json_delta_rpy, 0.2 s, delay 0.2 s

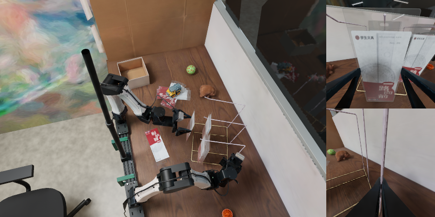R 568 -175 149, 78 61 -16, 62 -79 -1, 3. L 367 31 208, 94 -32 -10, -32 -95 3, 82. Camera 101 -458 1240, 13 51 -85, 97 -24 0

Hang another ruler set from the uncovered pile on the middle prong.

{"right": {"grip": 0.00}, "left": {"position": {"x": 5.7, "y": -2.2, "z": -0.1}, "rotation": {"roll": -0.2, "pitch": -0.4, "yaw": -0.1}, "grip": 0.79}}
